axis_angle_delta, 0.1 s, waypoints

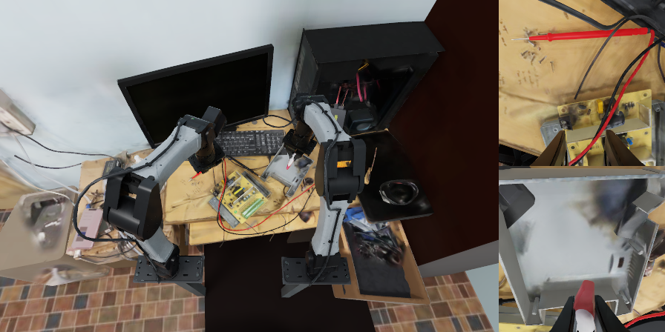R 368 -175 99, -7 8 -99, -53 -85 -4, 13. L 303 117 131, 15 1 -99, 58 -81 8, 27. Camera -145 -8 893, 51 -1 -86, 1 -100 2

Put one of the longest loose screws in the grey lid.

right position: 0.4 -1.5 -4.8; rotation: -0.27 0.87 0.42 3.5; gripper: 0.0
left position: 0.0 2.5 -3.4; rotation: -0.09 0.52 0.85 16.2; gripper: 2.6
